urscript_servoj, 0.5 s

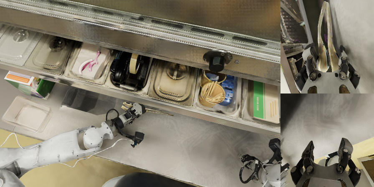R joints -86 48 74 -130 85 31 11, 338 -368 97, 32 -2 -95, -57 -80 -17, 83. L joints 53 -32 -25 -116 129 1 -17, 456 101 65, 76 -60 -24, -16 18 -97, 68. Camera 182 27 864, 41 11 -91, 26 -97 0
servoj([-1.5007, 0.8396, 1.2999, -2.2603, 1.4898, 0.5395, 0.1966]) # right
rq_move(78) # right
servoj([0.9282, -0.5613, -0.4404, -2.0207, 2.2481, 0.0154, -0.2959]) # left
rq_move(111) # left

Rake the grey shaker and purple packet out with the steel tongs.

rq_move(76) # right
servoj([0.9139, -0.5974, -0.4777, -1.8720, 2.2580, 0.0669, -0.3196]) # left
rq_move(195) # left
